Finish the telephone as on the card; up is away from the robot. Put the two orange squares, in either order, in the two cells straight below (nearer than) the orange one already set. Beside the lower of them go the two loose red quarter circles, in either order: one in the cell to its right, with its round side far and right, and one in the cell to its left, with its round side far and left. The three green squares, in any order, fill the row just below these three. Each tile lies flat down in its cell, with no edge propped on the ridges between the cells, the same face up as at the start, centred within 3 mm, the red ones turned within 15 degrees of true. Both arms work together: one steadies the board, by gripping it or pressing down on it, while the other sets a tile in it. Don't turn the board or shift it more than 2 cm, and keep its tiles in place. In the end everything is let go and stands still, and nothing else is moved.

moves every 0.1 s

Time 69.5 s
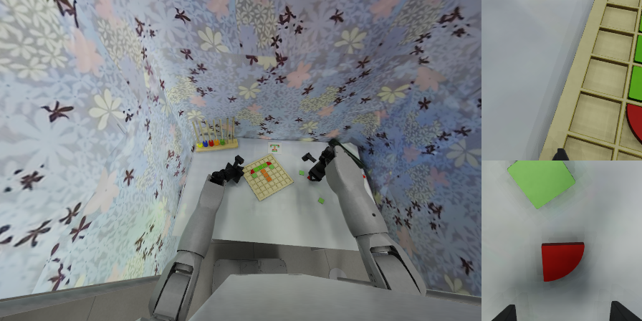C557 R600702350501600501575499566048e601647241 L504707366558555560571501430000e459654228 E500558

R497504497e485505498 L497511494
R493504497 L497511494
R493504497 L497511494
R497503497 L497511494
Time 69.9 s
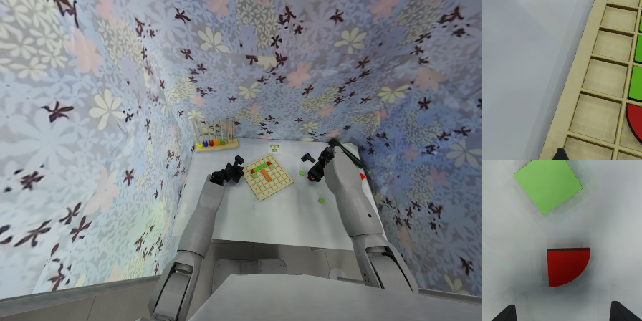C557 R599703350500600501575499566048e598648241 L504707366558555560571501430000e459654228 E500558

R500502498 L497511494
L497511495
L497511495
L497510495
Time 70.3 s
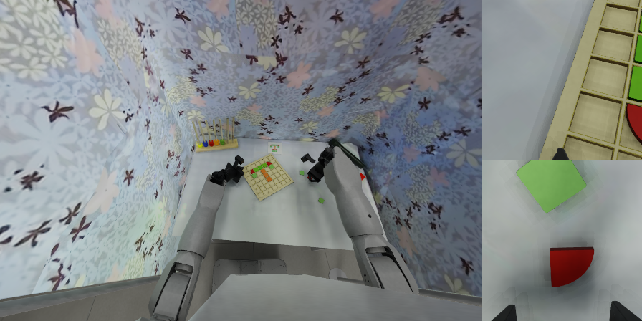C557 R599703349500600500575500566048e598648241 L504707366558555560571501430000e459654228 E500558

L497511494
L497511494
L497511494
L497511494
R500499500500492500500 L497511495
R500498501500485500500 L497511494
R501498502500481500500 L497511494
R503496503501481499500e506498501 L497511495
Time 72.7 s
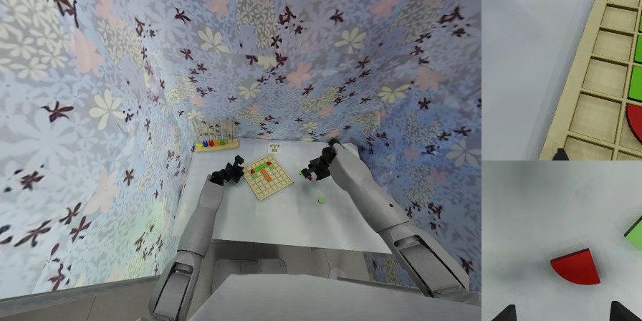C557 R600702351501600499458501591048e621636246 L504707366558555560571501430000e459654228 E500558

R500499505501481500500 L497511495
R500500504501481500500e514489507 L497511494
R501499504500482500500e514488508 L497511494
R506496506501482499500 L497511494
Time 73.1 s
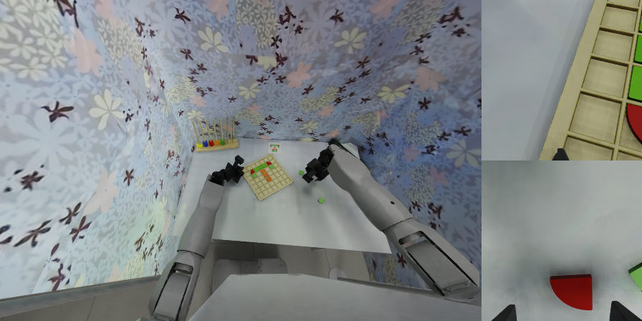C557 R597704351500600498437501578048e625634248 L504707366558555560571501430000e459654228 E500558

R506495508501482500500 L497511494
R504496506501482500500 L497511494
R501501504501490500500 L497511495
R501504502 L497511495
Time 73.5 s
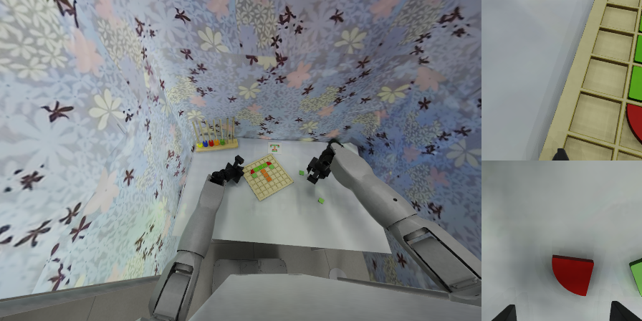C557 R599703353500600500422500562048e627631250 L504707366558555560571501430000e459654228 E500558

R500507501 L497511494
R499507501 L497511494
R498503501 L497511494
R497500501 L497511494
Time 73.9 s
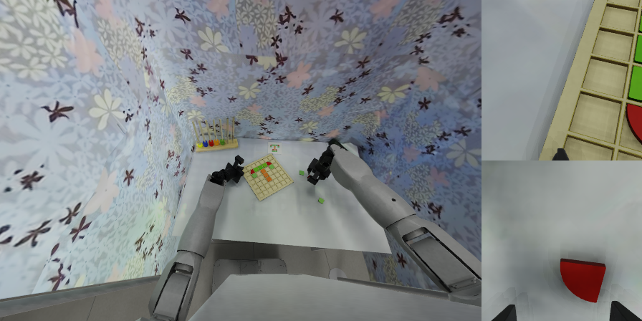C557 R601705353501600500422501563048e627631250 L504707366558555560571501430000e459654228 E500558

R497499502 L497511495
R498499502 L497511494
R497499502 L497511494
R498499501 L497511494
R499499501 L497511494
L497511495
L497511495
L497511494
L497511494
L497511494
L497511494
R492505498 L497511495
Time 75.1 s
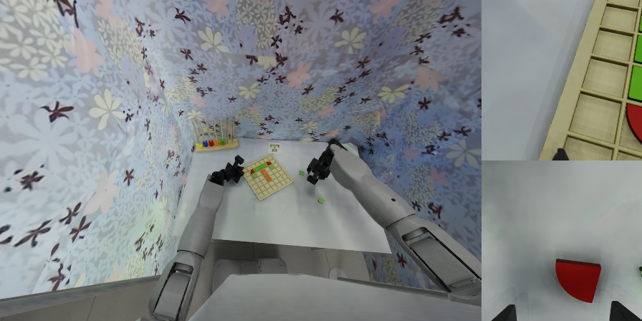C557 R600705353501600500422501563048e627631250 L504707366558555560571501430000e459654228 E500558

R484511495500501500500 L497511495
R485512496 L497511494
R490511497 L497511494
R499510498 L497511494
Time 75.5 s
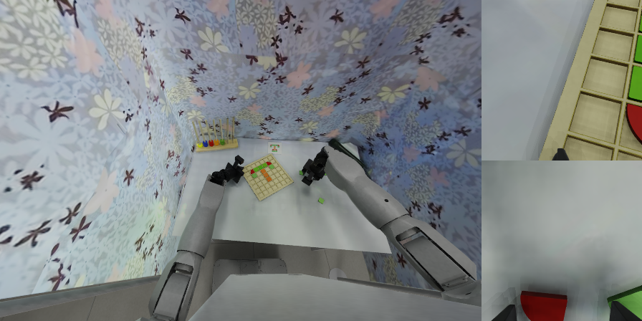C557 R594708353500600501422499563048e624633250 L504707366558555560571501430000e459654228 E500558

R503509498 L497511494
R503506498 L497511494
R501503498 L497511494
R500502499499500500468 L497511494
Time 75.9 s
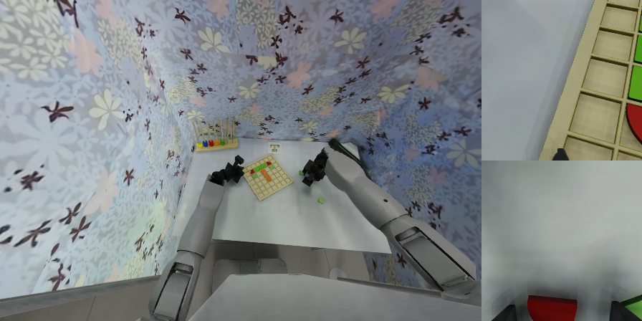C557 R596709353500600501423500563042e624633250 L504707366558555560571501430000e459654228 E500558

R500502499499500500468 L497511495
R500501499500500500481 L497511495
R497501501501500501494 L497511494
R497501501501500501494 L497511494
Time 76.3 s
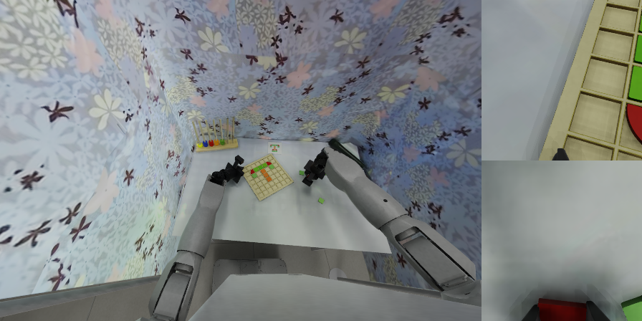C557 R596710353500600501423500563023e624633250 L504707366558555560571501430000e459654228 E500558

R500501498499500500494 L497511494
R500495498499500500504 L497511494
R501490499 L497511494
R502491499500481499500 L497511495
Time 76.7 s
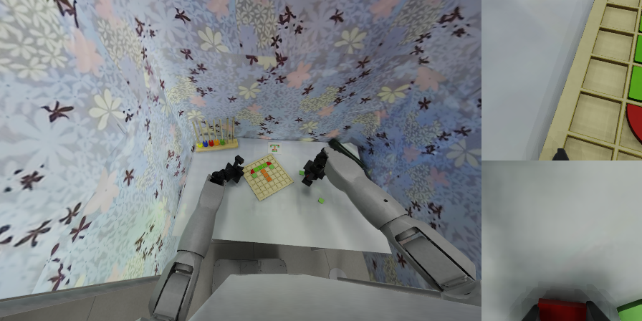C557 R594709352499600500420500559023e625632250 L504707366558555560571501430000e459654228 E500558

R502495501500462499500 L497511494
R508499500500473498500 L497511494
R511497505501494499500e518482511 L497511494
R508498504501501499514e514486508 L497511494
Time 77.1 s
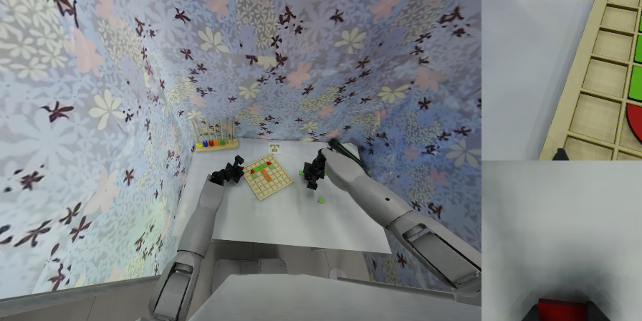C557 R593710351499600500406499534023e629629252 L504707366558555560571501430000e459654228 E500558

R510496504500500498513 L497511494
R508497503500501498509 L497511494
R503499501 L497511494
L497511494
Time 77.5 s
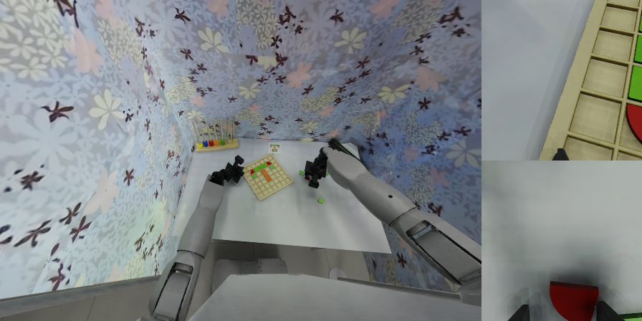C557 R595708352500600500406500535035e631626253 L504707366558555560571501430000e459654228 E500558

L497511494
R502492500 L497511495
R501484500 L497511494
R506481498501500501514e519484500 L497511494
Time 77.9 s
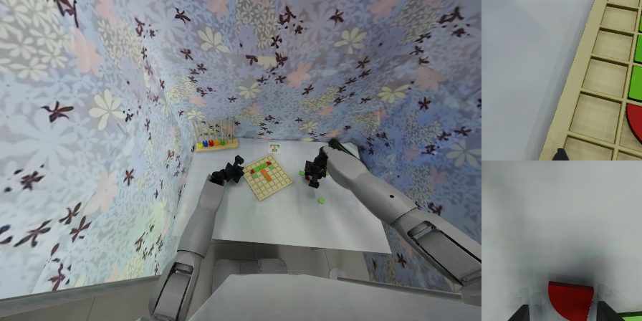C557 R594706351500600499406500534038e632626253 L504707366558555560571501430000e459654228 E500558

R515480497501500500514e526478499 L497511494
R520486499501523498509 L497511494
R516490505501544498500 L497511494
R501497502500535501500 L497511494
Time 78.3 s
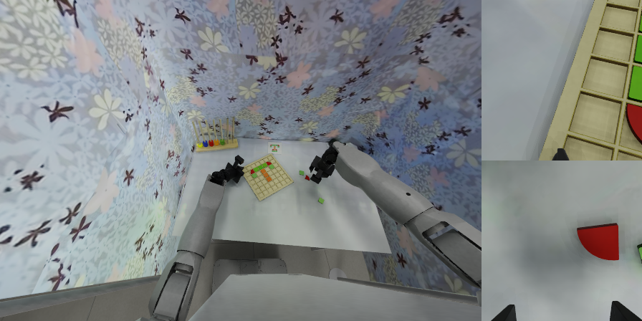C557 R601699353502600502423500564049e637622252 L504707366558555560571501430000e459654228 E500558

R492506494499532502500 L497511495
R493508492498524501500 L497511495
R497504495499534500500 L497511494
R499501499500547500500 L497511494
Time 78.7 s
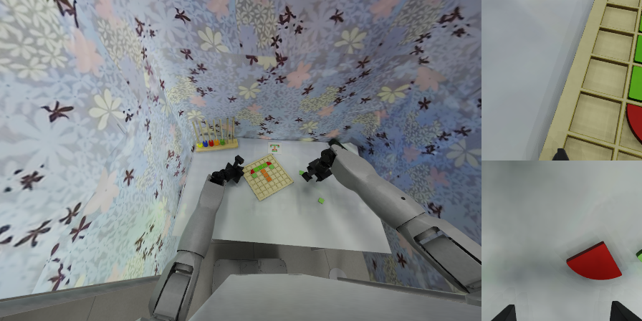C557 R599702350501600500457501590049e633627250 L504707366558555560571501430000e459654228 E500558

R500499502501558500500 L497511494
R496502498500561501500 L497511494
R494504495499564502500 L497511495
R495505493499568502500 L497511494
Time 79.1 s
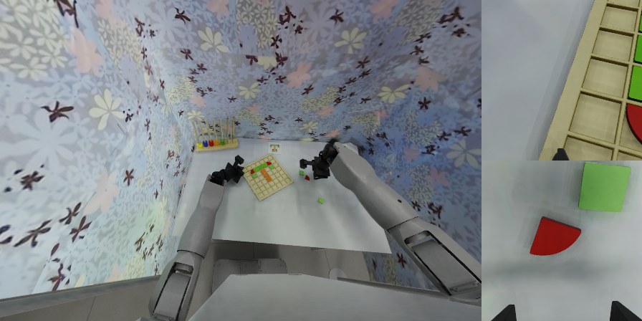C557 R600701352501600501523498597049e626633248 L504707366558555560571501430000e459654228 E500558

R495505494499571502500e444538485 L497511494
R496506496499552501500e446534488 L497511495
R492511496499534502500e453528490 L497511494
R488516493498517503500e464520493 L497511494
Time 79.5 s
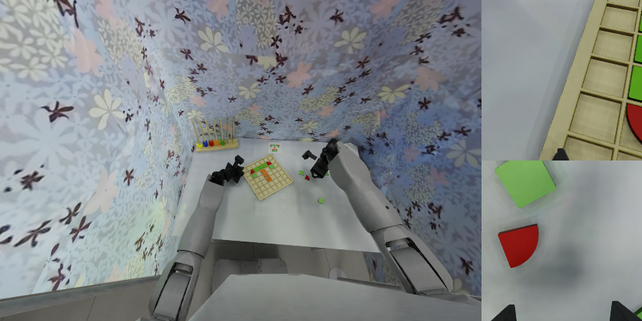C557 R601701353502600502568497573049e614641245 L504707366558555560571501430000e459654228 E500558

R488516492498504503500 L497511495
R495508495 L497511495
R504500500 L497511494
R505498502 L497511494
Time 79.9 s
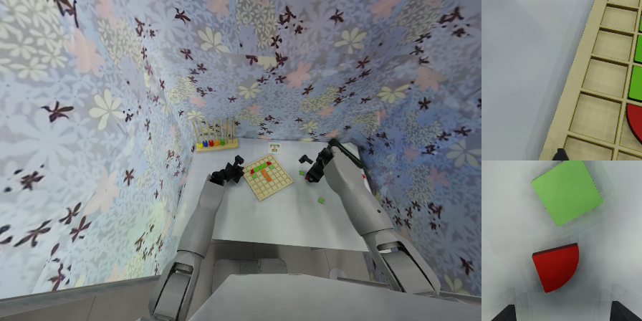C557 R598705350499600499570501572049e609643243 L504707366558555560571501430000e459654228 E500558

R503498502 L497511494
R503498502 L497511495
R503498502 L497511494
R502498502 L497511494
R502498501 L497511495
L497511494
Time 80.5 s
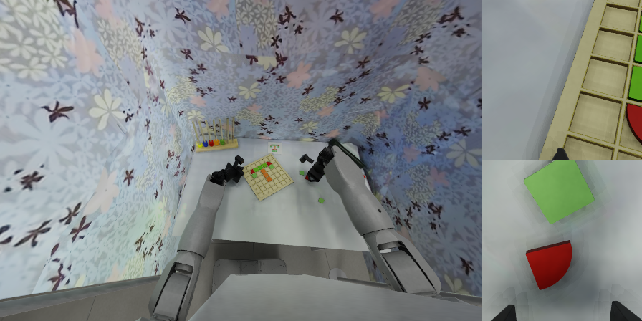C557 R598705350500600500570501572049e609643243 L504707366558555560571501430000e459654228 E500558

L497511494
L497511494
L497511494
L497511495
R494504502 L497511494
R488506505 L497511494
